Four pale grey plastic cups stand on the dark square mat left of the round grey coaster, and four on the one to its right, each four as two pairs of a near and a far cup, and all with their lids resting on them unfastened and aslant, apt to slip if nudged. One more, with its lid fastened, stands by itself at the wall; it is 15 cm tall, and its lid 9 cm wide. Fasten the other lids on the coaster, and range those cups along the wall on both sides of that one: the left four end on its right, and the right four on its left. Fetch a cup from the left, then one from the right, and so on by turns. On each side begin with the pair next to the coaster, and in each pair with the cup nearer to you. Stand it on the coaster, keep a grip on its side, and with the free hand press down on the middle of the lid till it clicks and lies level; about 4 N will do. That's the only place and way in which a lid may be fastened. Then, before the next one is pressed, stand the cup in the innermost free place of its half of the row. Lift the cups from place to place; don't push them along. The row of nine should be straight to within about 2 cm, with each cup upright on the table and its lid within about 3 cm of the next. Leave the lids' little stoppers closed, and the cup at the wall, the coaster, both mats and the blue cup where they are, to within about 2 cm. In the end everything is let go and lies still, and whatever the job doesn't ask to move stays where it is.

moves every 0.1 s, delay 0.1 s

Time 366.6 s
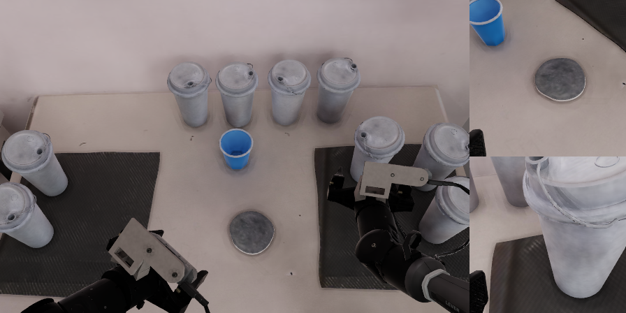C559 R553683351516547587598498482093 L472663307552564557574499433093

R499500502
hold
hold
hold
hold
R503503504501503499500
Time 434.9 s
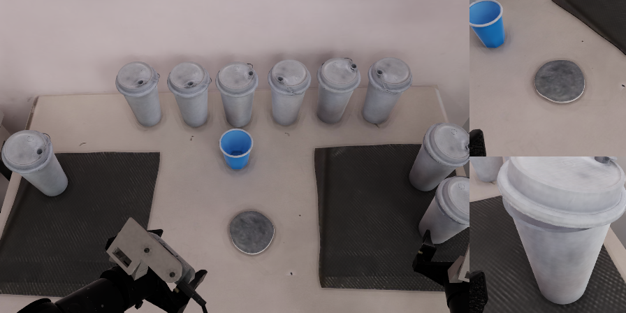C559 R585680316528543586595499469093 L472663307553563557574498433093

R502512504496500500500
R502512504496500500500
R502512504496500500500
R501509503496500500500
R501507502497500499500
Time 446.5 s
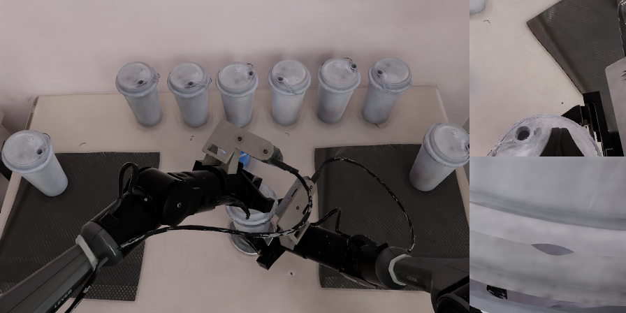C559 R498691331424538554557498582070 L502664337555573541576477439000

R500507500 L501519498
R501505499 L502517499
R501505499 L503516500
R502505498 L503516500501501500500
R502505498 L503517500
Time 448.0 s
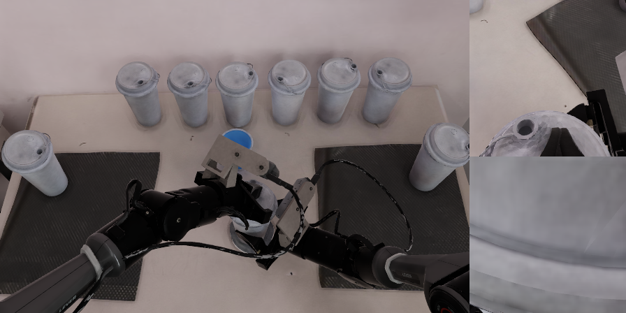C559 R497692332424535554558499582070 L502670337558568545575477438000

R501503499 L498509495496501504500
R501503499 L498502495496500503500
R501503499 L498497495496500503500
R501503499 L498492496497501503500
R500502499 L499490498
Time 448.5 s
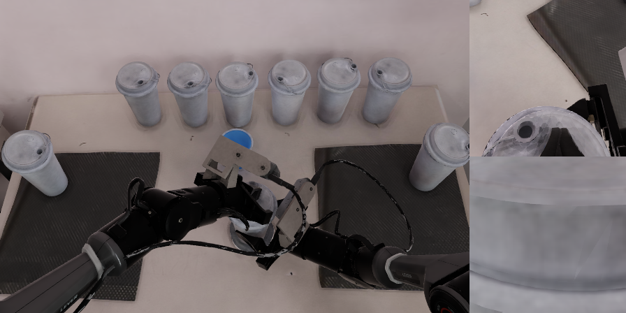C559 R497692332424535554557498582070 L502671336556571543576477439000

R501503500 L500487499
R501503500 L500485501
R501502500 L500482502
R500502499 L501480503
R501502500 L501477504502499497500
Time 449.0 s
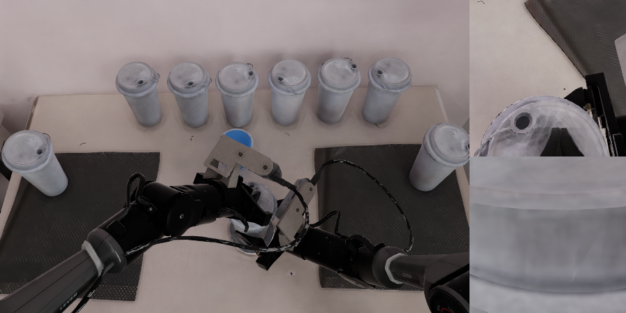C559 R497692332424535554557498582070 L501671334554575539576478438000

R501502500 L502476505503499497500
R501502500 L502477505504499497500
L502479505504499497500
R501502500 L502480505504499496500
L502480505504499496500
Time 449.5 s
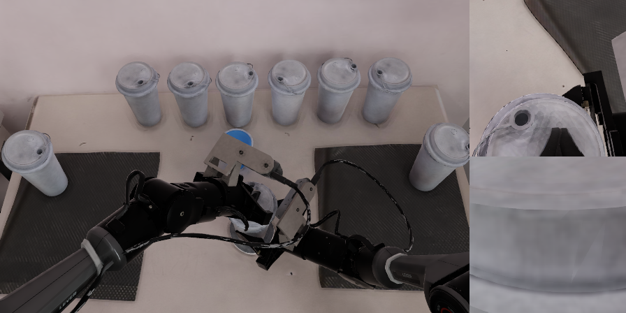C559 R497692332424535554557498582070 L501670334553576538576478439000

L503480505504499496500
L502482504504499497500
L501486503503499497500
L500490502
L500494501
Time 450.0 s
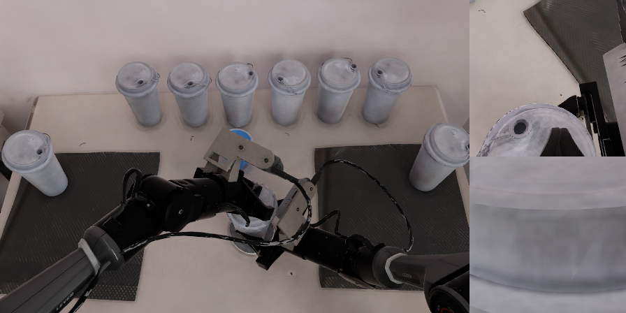C559 R497692332424535554558499582070 L502666335555573540576477439000

L500497501
L500498501
hold
hold
hold
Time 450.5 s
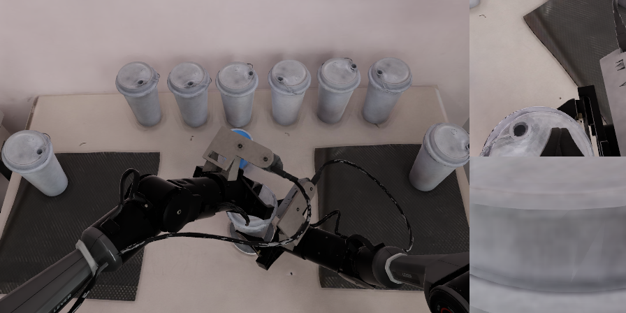C559 R497692332424535554558499582070 L502665335555573541575477438000

R500501499500500500524 L500500501500500500540
R500501499500500500524 L500501500500500500540
R498495501502500502514 L500501500500500500540
R494481506505499506500 L500501500500500500540
R500477502506499506500 L500501500500500500540
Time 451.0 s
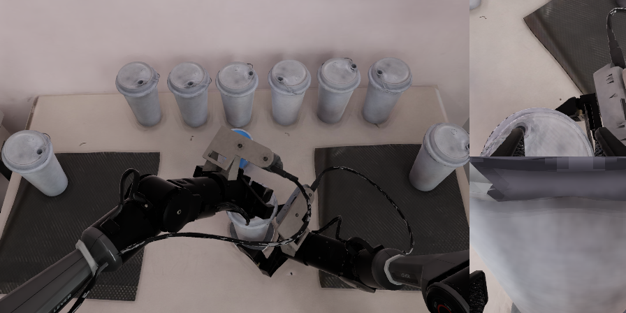C559 R499698330427543552558499582093 L502665335555572541575477438053

R507476497505499506500 L500501500500500500532
R518476488503501504500 L500501500500500501516
R526477480500502502500 L500501500500500501506
R524480480
R520482475497506498500 L497501498501501501500
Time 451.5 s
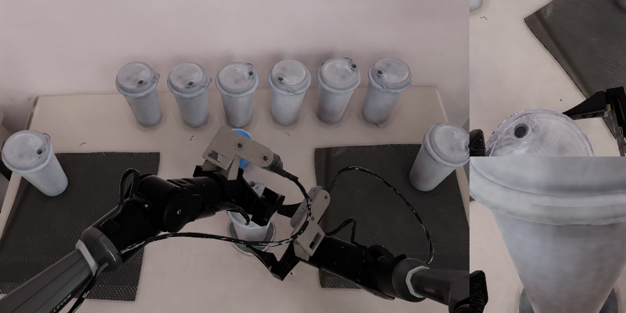C559 R505690326425539554558498582093 L502665335555572542576477439093

R518483470495510495500 L494500496503502502500
R514487476495510496500 L494501496503502502500
R512487477493513496500 L487502492506502502500
R510485474492516495500 L480503488509502502500
R514481473491515495500 L478508484511502502500
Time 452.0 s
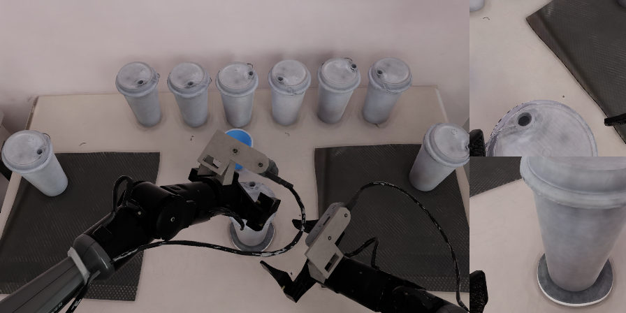C559 R510682315434545560565494576093 L499665333555571543575480437093

R518482474490513495500 L481512484511501502500
R519481479490507495500 L486516486510501502500
R516477484492504495500 L490519487509501502500
R514476487493501495500 L493518489507501502500
R511479488494500495500 L494517491506501502500
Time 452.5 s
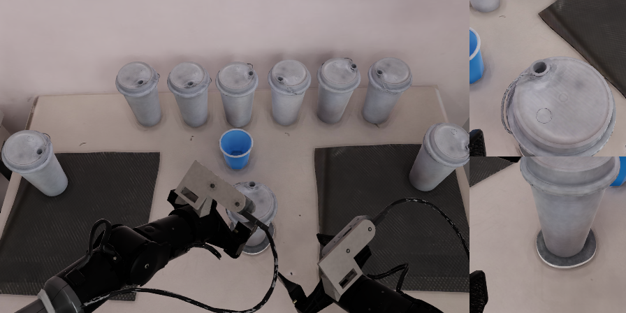C559 R518673307447555564575496566093 L491669327555566552574491434093

R506486492495499496500 L497512495504500501500
R505489495496499496500 L498510496504501501500
R504490496496499497500 L498510496503501502500
R503490496497499497500 L498510496503502502500
R503491497497500498500 L499509497503502502500
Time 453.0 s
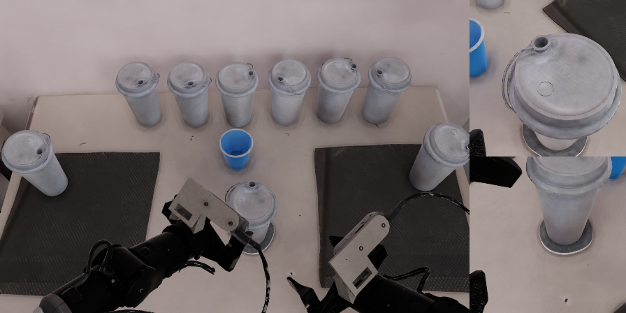C559 R521666303448560561574496567093 L489672324554563555575494434093

R503493498497500498500 L500508498503502503500
R502493499497500498500 L500508498503502503500
R501495500497500498500 L501507498503502503500
R501495499497500498500 L501506498502502502500
R501495499497500498500 L503505499
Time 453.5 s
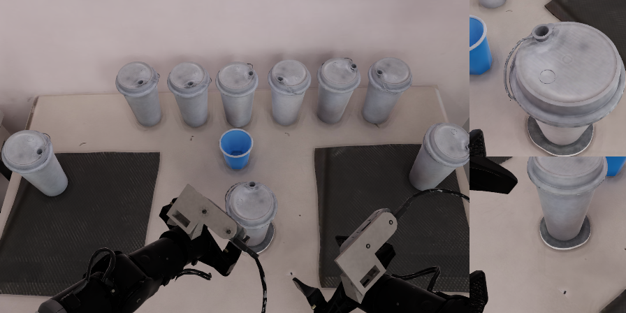C559 R523663302449562560574496567093 L488674324553563557574498433093

R501497500 L503505499
L503505499
R498500501 L503505499
R497500501 L502505500
R497501502 L501504500
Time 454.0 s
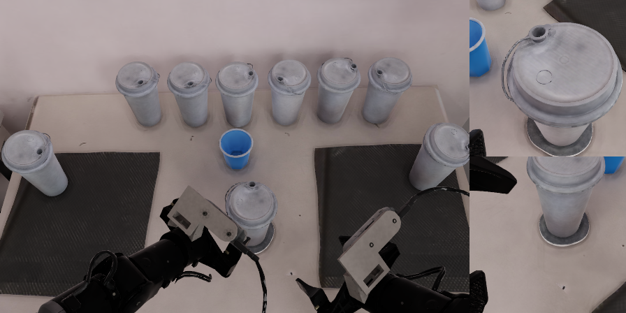C559 R524661301450563559574496567093 L488673323554562557573499432093

R498502502 L500504500
R498502501 L500504500
L500503500
hold
hold
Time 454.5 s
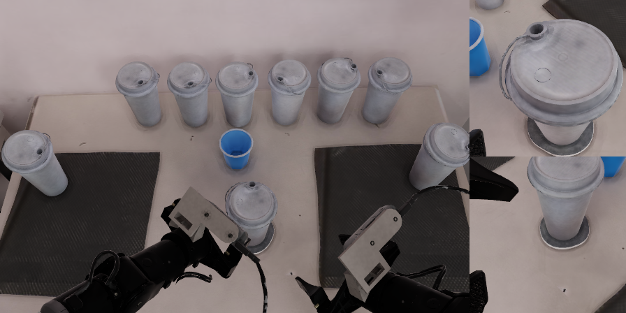C559 R523660302450563559574497567093 L488674323554563557573500432093

hold
hold
hold
hold
L504504503
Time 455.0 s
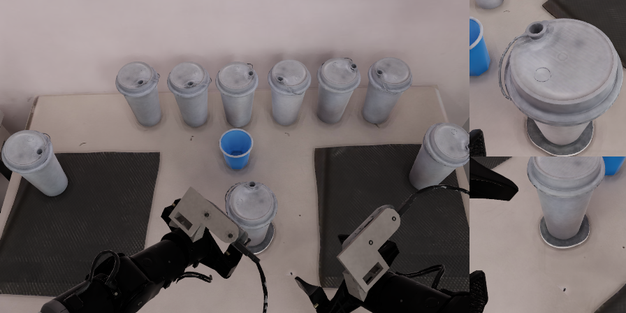C559 R523661302450563559574497567093 L488674323554563557573500432093

L508508506
L514514512
L518516516
L516510514
L515506513
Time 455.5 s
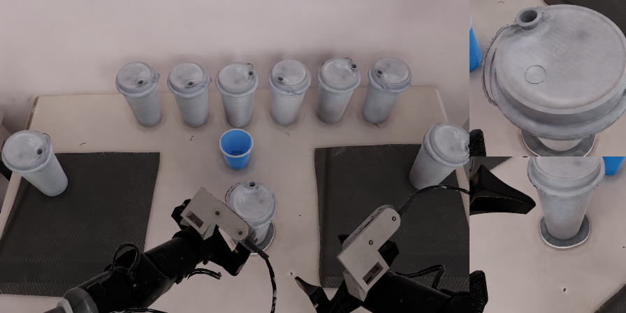C559 R523661302450563559574497567093 L492682326553564555573499432093

L513503512502499498500
L513502512502499498500
L511501511
L510498509
L507495507
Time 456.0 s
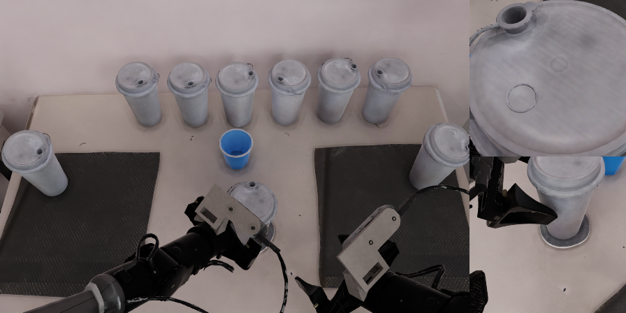C559 R523661302450563559574497567093 L496687330553565555573499432093

L506494506503500498500
L506495507503500498500
L507496507
L508496507
L507493506
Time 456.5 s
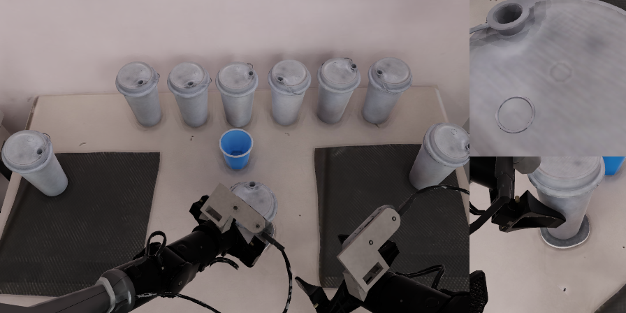C559 R523661302450563559574497567093 L497689332552564556573499432093

L505491504
L503489503
L503489502
L503489502
L503489502
L503490502
L502492501
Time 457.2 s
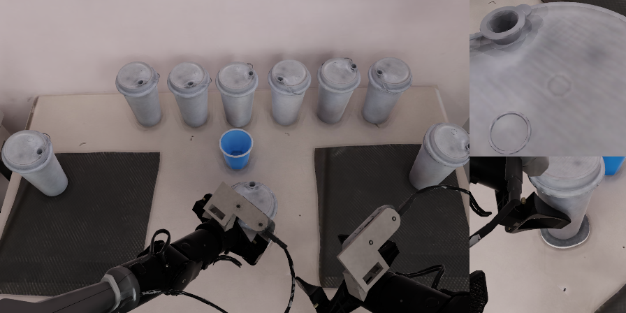C559 R523661302450563559574497567093 L498689333553564556573499432093

L501493500
L500495500
L500497500
hold
hold
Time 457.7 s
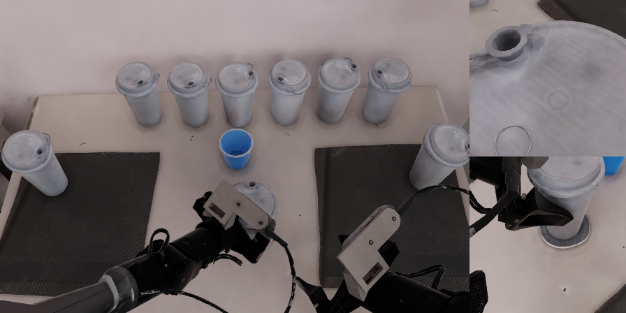C559 R523661302450563559574497567093 L499688333554562557573499432093

hold
L500500500500500501495
L500500500500500501495
L500501500499500501492
L499501499499500500492
L499501499499500500492
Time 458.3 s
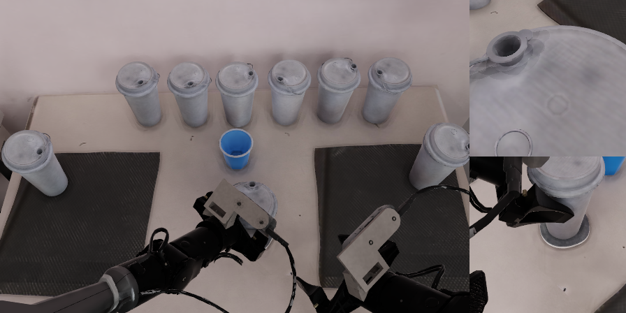C559 R523661302450563559574497567093 L499687333553562557573499432085

L499501500499500500492
L499501500500500501492
L499501500500500500492
L497493502500500500492
L496487503500499500495
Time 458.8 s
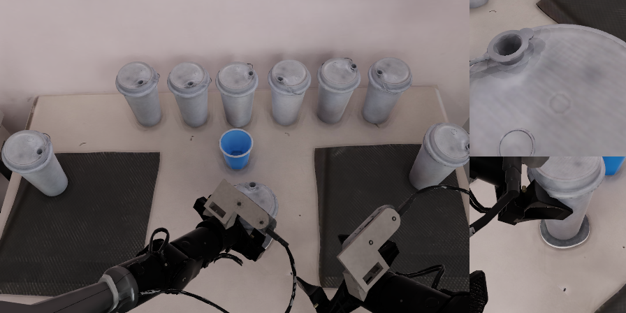C559 R523661302450563559574497567093 L499687333554563557573499432075

L484477513500495500495
L472469523501491500506
L465471529500489500500
L464477528500489500500
L464482527500490500500
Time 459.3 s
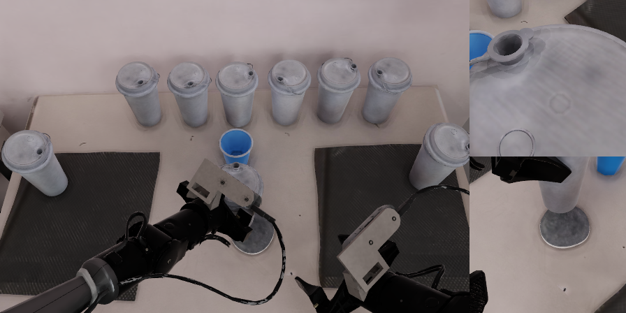C559 R523661302450563559574497567093 L491678339549563560578499438074

L474488519500493500500
L473490520500493500500
L471490522500493500500
L465490526500492499500
L473492520501494499500
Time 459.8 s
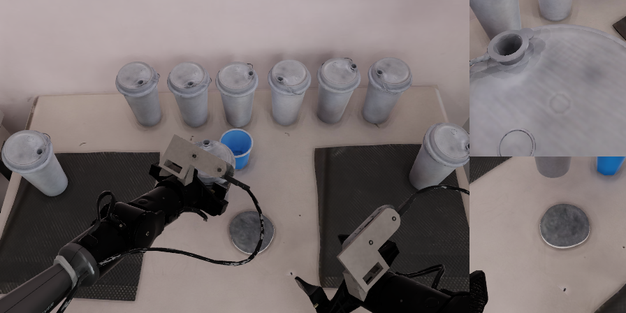C559 R523661302450563559574497567093 L479674348542563565585499447074

L473494520501494500500
L470496522500494499500
L464496526499493499500
L472499520499495500500
L473503519498495499500
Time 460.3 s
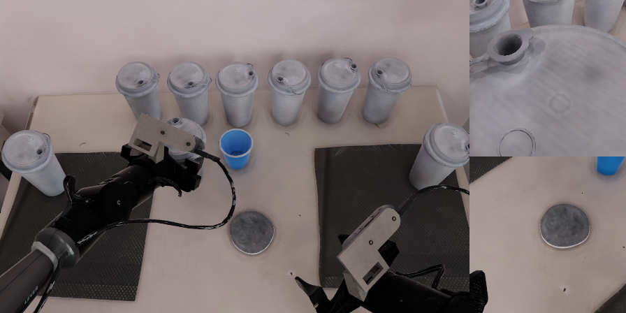C559 R523661302450563559574497567093 L467669357537561570589500454074

L470506520498495499500
L464506524498495500500
L473506519498496499500
L474506518498496498500
L473507519497496498500
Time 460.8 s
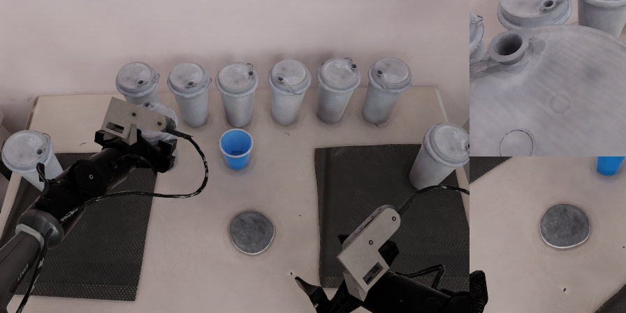C559 R523661302450563559574497567093 L454669366531561573592501460074

L467508523497496498500
L475507517497497498500
L476508517497497497500
L475508518498497497500
L470509522498496497500
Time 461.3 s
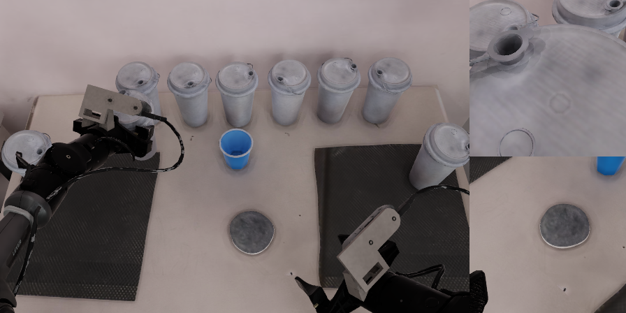C559 R523661302450563559574497567093 L442671375526561575594501466074

L477508516498497497500
L478508516498498497500
L476508517498498496500
L471509521498497496500
L479507515498498496500
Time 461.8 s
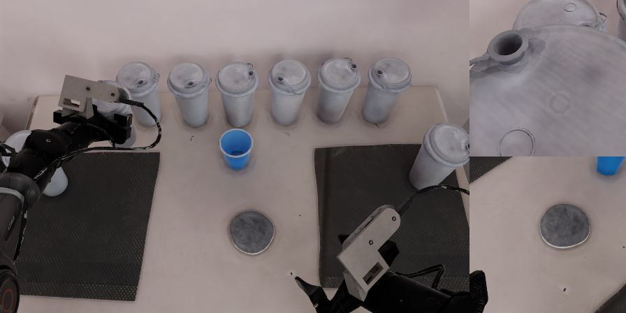C559 R523661302450563559574497567093 L429674383520561576596502473074

L480508516498497495500
L480508519499497495500
L476510524499496496500
L482507517499497496500
L487508520499496496500
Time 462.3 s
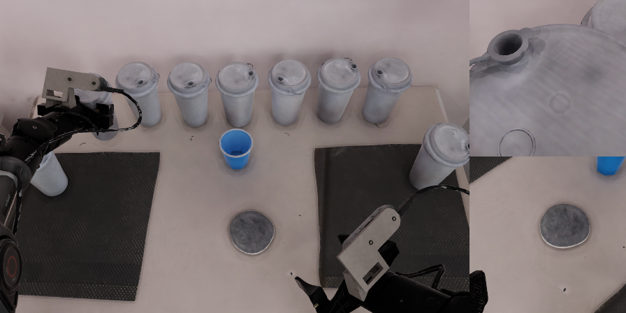C559 R523661302450563559574497567093 L417679392515562577598501479074

L490507524500496496500
L490507526500495496500
L490505523500495496500
L493504518501496497500
L496501514501497497500
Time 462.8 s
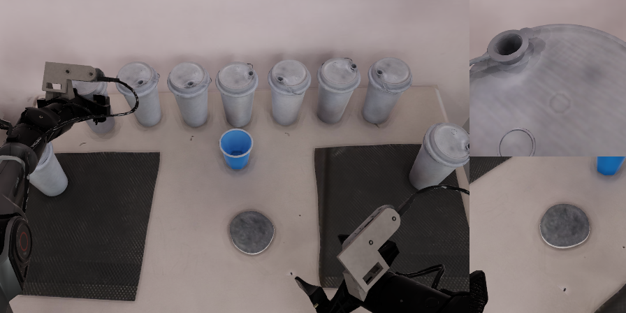C559 R523661302450563559574497567093 L412686402511563577599500485074

L498499511501497498500
L500497510502498498500
L501495508502498498500
L502495506
L503498504
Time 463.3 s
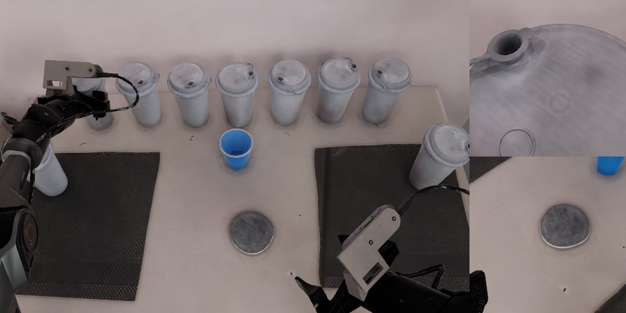C559 R523661302450563559574497567093 L410689407508562578599500490074

L504501502
L504503502
L505503501
L505502499
L505503498
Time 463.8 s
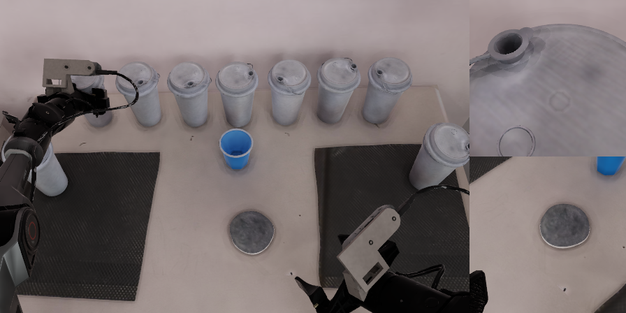C559 R523661302450563559574497567093 L409689408507561579600499491074

L505503498
L505503498
L506503497
L505503497
L505503498
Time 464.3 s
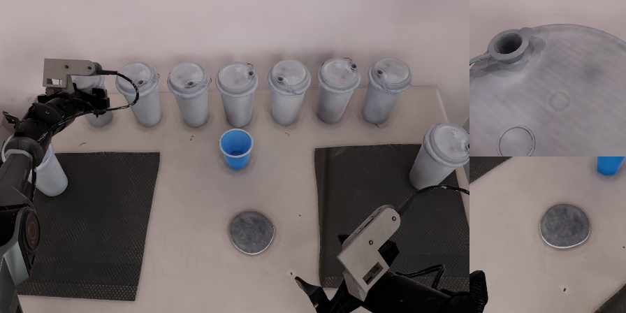C559 R523661302450563559574497567093 L409689408507561579600500491074

L504502498
L504502498
L504502498
L504502498
L503502498
L503502498
L503502498
L503502498
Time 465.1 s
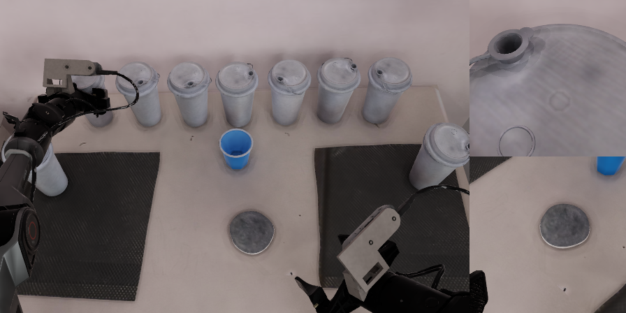C559 R523661302450563559574497567093 L409689408508561579600499491074

L502502498
L502502499
L501502499
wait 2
L500501500500500499520
L501501500500500499520
L499498501501500500512
L492486506504498503500
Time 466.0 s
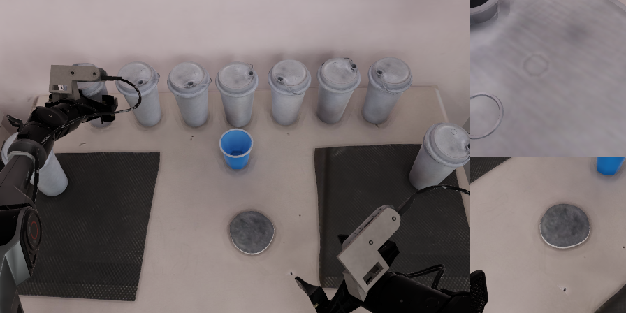C559 R523661302450563559574497567093 L413694406512565575599495489092

L491479502505498503500
L491476497505498502500
L492473490504498502500
L492473486503498502500
L492472483503498501500
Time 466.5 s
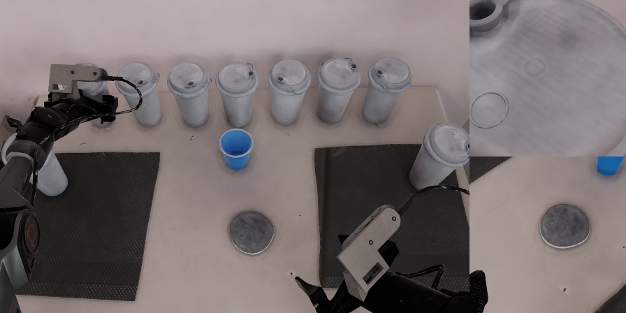C559 R523661302450563559574497567093 L413690404511564576599497488093

L492471480502497501500
L494463473501496501500
L497455466501494501500
L493452458502492501500
L490453454504491501500
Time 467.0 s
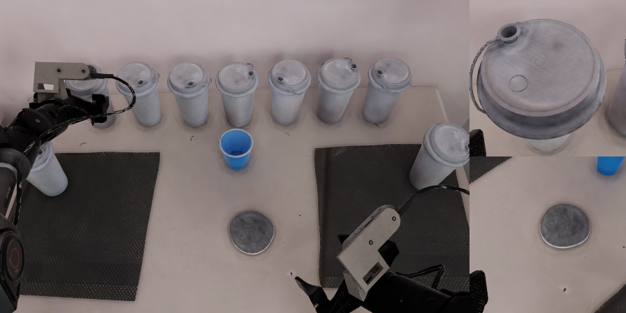C559 R523661302450563559574497567093 L413676393508563577600497492093

L487465456505490501500
L485475459505490501500
L482482463505490502500
L479488464506489502500
L476491464507489503500
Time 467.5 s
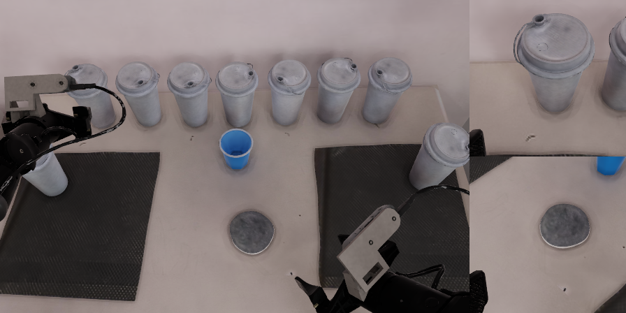C559 R523661302450563559574497567093 L411663374500561580600497503093

L475494465507489503500
L475502467507489503500
L475509468507490503500
L477512474507491504500
L478520480507493504500
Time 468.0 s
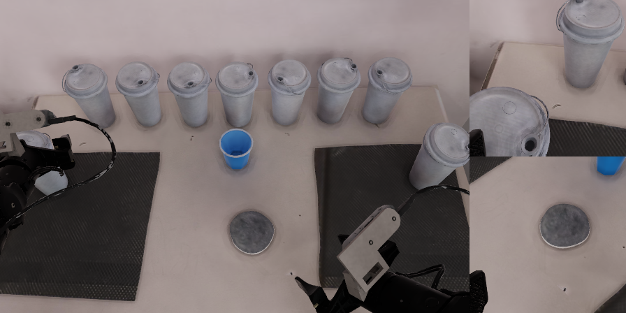C559 R523661302450563559574497567093 L404663356489556582599497515093

L479528484507494504500
L479532486507495504500
L485522494505498503500
L489520500505499503500
L492520504505500502500
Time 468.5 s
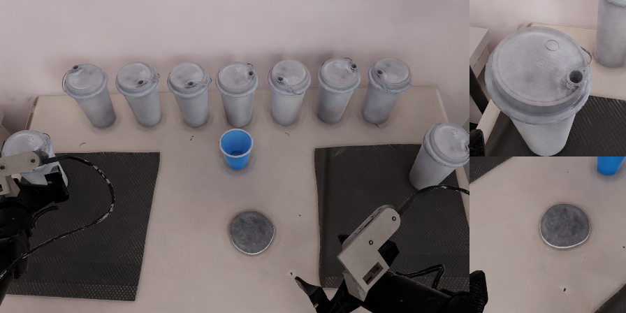C559 R523661302450563559574497567093 L398673347481551584597498523093

L491524504504500503500
L492526504503500502500
L493522505503500502500
L494517505503500502500
L494515505502500503500
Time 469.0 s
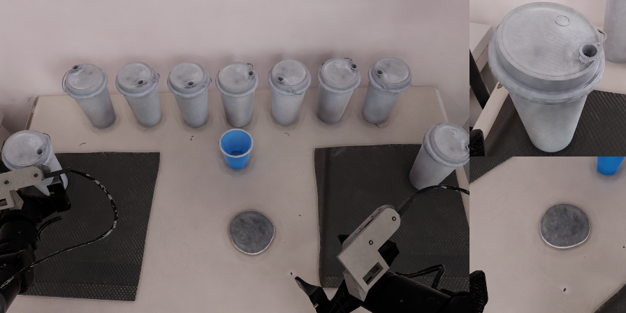C559 R523661302450563559574497567093 L397679346480548586597498524093

L494514506502500503500
L495515505
L495515505
L496515505
L496512505
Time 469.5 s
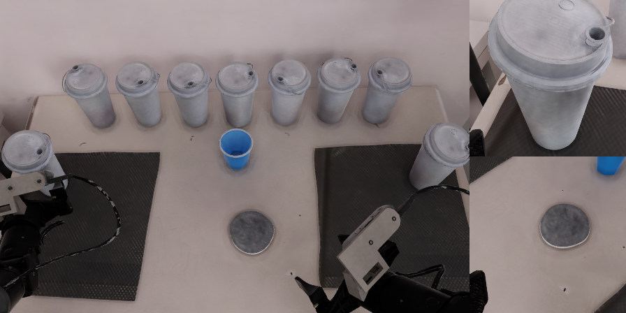C559 R523661302450563559574497567093 L396683346479546586597499525093

L496509505
L496507505
L496507505
L496507505
L497507505
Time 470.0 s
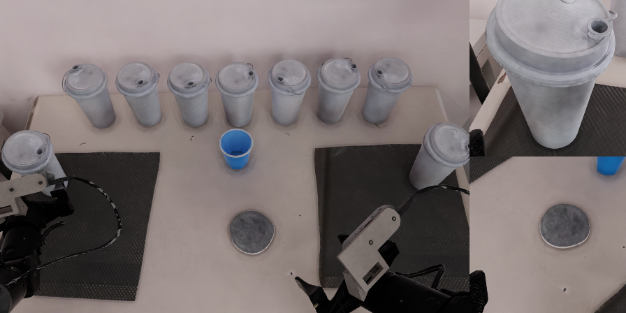C559 R523661302450563559574497567093 L396684346479546586597499525093

L498504504
L499502502
hold
hold
hold
